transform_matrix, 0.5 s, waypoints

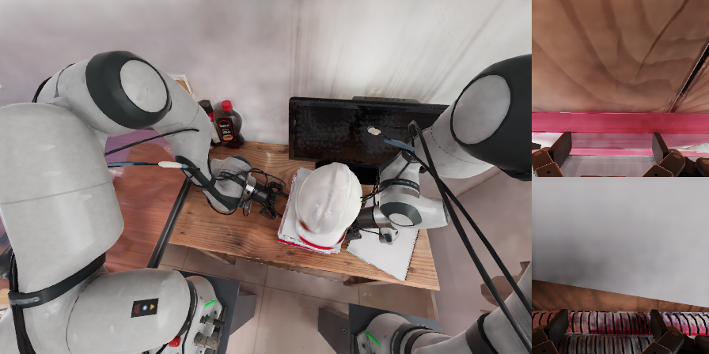R 358 -162 12, 7 64 -76, -99 11 0, 89. L 380 45 33, -8 -79 -61, 99 -11 1, 89. Camera 73 10 829, 48 16 -86, 17 -98 -8
right matrix: -0.080 -0.994 0.073 0.358 -0.761 0.109 0.640 -0.162 -0.644 -0.004 -0.765 0.012; gripper: 0.089
left matrix: 0.069 0.994 -0.081 0.380 0.603 -0.106 -0.790 0.045 -0.795 0.005 -0.607 0.033; gripper: 0.089

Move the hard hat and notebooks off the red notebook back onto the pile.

right matrix: -0.080 -0.994 0.072 0.358 -0.764 0.108 0.636 -0.158 -0.640 -0.004 -0.768 0.006
left matrix: 0.062 0.995 -0.080 0.379 0.588 -0.101 -0.803 0.028 -0.807 0.002 -0.591 0.042
